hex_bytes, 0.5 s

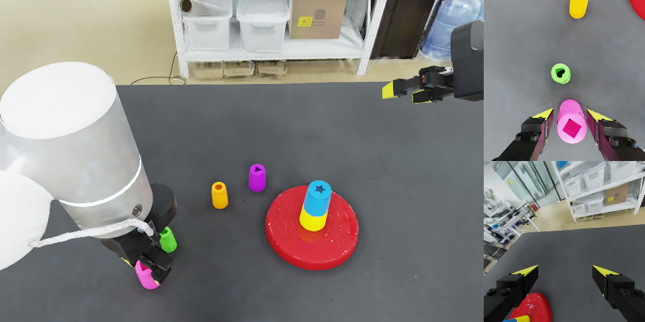R 289 403 513, -52 66 53, 85 40 34, 85. L -171 555 253, 0 100 0, 85 0 -52, 51. Camera 592, -2 75 66, 100 2 0

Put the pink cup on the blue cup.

80080080080080080000080180C79F806805800BC2
